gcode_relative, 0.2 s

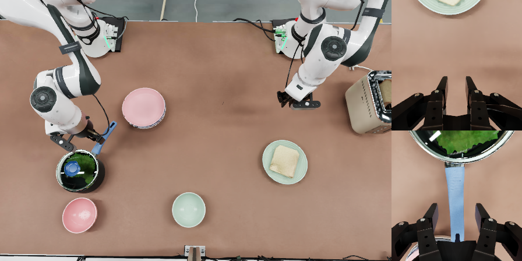R 551 -401 140, 0 0 -100, -51 -86 0, 55. L 405 383 176, 0 0 -100, 2 -100 0, 28. Camera 834 9 1055, -33 0 -94, -1 100 0

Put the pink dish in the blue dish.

T1 G91 G1 X0.1 Y0.0 Z-11.3 A0.0 B0.0 C0.0 S55.0
T2 G91 G1 X0.0 Y0.0 Z0.0 A0.0 B0.0 C0.0 S28.0
